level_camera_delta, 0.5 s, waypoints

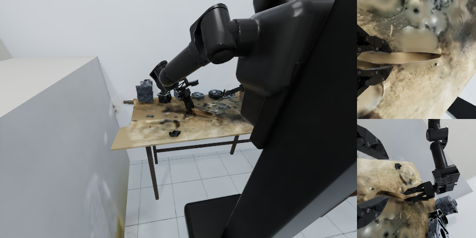R 331 369 863, -93 33 -17, 3 53 85, 84. L 98 515 905, 39 90 -22, -49 0 -87, 30. Camera 555, 0 55 83, 100 0 0

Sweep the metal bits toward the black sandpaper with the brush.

R500500500500500500501 L501501501500499501497
